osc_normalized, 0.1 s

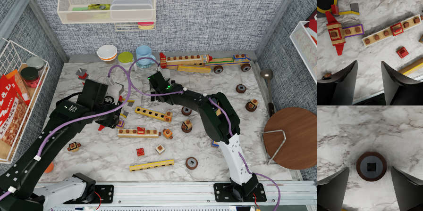R 471 -4 27, 71 3 -71, 4 -100 0, 74. L 247 194 191, 52 -24 -82, -42 -91 0, 40. Camera -117 3 859, 54 1 -84, -1 -100 -2

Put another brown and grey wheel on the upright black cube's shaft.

[0.000, 0.000, 0.000, 0.000, 0.000, 0.000, -0.74, 0.000, 0.000, 0.000, 0.000, 0.000, 0.000, 0.06]
